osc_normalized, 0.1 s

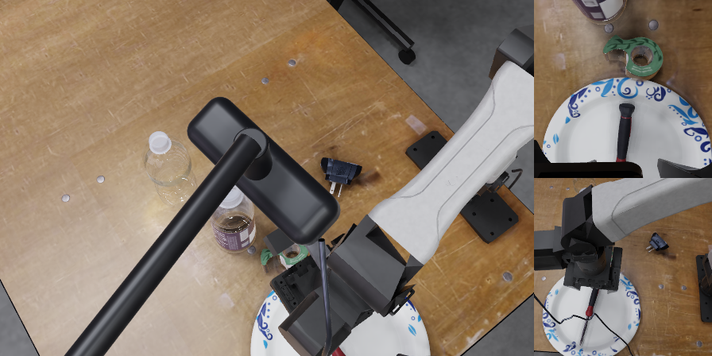R 316 55 76, 6 -22 -97, -100 2 -7, 68. Camera 456 94 821, -23 -33 -92, -81 58 0

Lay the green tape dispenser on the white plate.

[-0.037, -0.045, 0.001, -0.040, -0.040, 0.090, -0.84]
